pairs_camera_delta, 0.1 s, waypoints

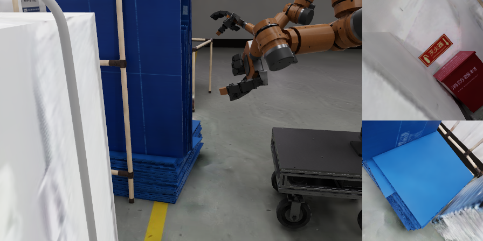R 242 -574 2215, -70 67 24, -2 33 -95, 150, tips -94 -46 167, -184 -207 115, -161 -231 111, -38 -91 43, -18 -109 36. L 156 -126 1298, -92 39 2, -10 -28 95, 151, tips -94 46 167, -183 208 115, -159 232 112, -37 91 43, -18 109 35. Base. Camera 1162, 0 -94 -34

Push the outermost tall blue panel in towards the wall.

R: position x=+0 y=+0 z=+0 index index_x=+0 index_y=+0 index_z=+0 middle middle_x=+1 middle_y=+1 middle_z=+1 ring ring_x=+0 ring_y=+0 ring_z=-1 | L: position x=+0 y=+0 z=+0 index index_x=+0 index_y=+0 index_z=+0 middle middle_x=+0 middle_y=+0 middle_z=+0 ring ring_x=+0 ring_y=+0 ring_z=-1 little little_x=+0 little_y=+0 little_z=-1 | base forward=+10 left=+0 turn_left=+0.0
